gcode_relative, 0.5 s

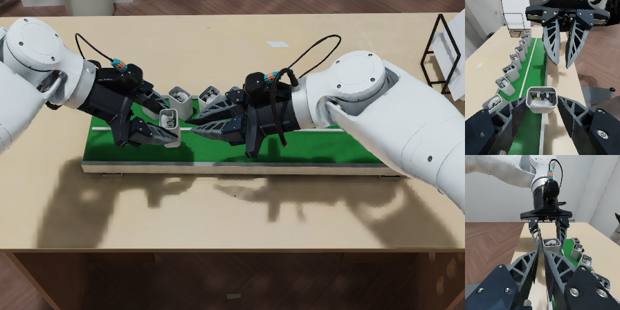R 530 90 190, 4 94 -35, 100 -4 0, 7. L 555 145 147, 9 -72 -69, -99 -11 -1, 42. Camera 3 -3 869, 57 4 -82, 4 -100 -2

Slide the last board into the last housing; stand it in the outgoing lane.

T1 G91 G1 X-0.3 Y-4.1 Z4.2 A0.0 B0.1 C-0.1 S49.9
T2 G91 G1 X50.7 Y48.1 Z2.9 A0.3 B-0.3 C19.2 S0.0
